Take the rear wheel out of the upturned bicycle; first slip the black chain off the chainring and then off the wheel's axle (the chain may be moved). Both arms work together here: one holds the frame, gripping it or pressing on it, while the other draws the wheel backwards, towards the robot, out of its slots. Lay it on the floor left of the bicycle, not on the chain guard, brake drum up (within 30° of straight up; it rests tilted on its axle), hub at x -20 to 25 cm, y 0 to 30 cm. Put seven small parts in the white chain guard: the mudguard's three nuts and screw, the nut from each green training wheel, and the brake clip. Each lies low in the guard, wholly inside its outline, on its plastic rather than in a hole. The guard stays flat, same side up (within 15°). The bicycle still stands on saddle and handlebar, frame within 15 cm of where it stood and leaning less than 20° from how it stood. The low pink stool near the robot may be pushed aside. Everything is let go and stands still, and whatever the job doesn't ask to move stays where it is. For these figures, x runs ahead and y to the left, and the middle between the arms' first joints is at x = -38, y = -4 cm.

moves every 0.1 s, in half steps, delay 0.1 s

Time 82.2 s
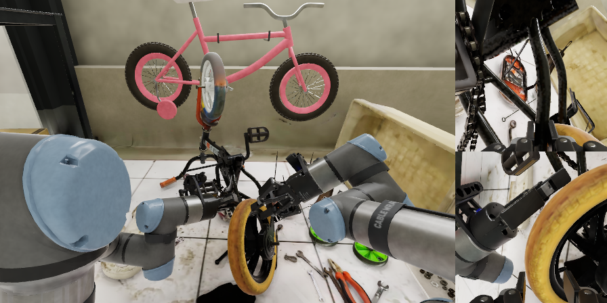C527 R515607375423564506564576510042 L506624407573535559561428466017

R482506496512524487511
R484506496510522487511
R486506496510520489500
R486506496508518489512
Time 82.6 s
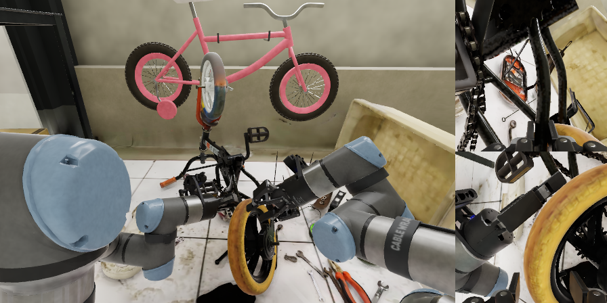C527 R513608374428568516569572506053 L506624407573535559561428466017

R488506496507516491512
R488504496507516491512
R490504497507514493511
R490502497507514493500
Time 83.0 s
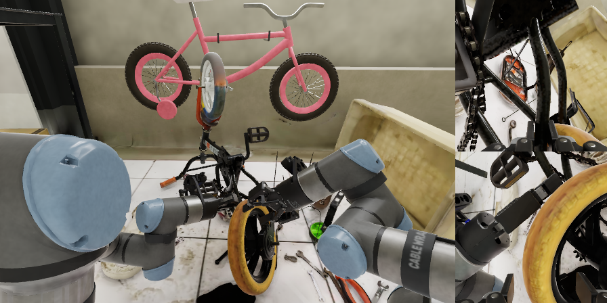C527 R512609374433570523573568504065 L506624407573535559561428466017

R490504497507512493500
R492504497505512493500
R492504497505510495500
R494502497505510495500
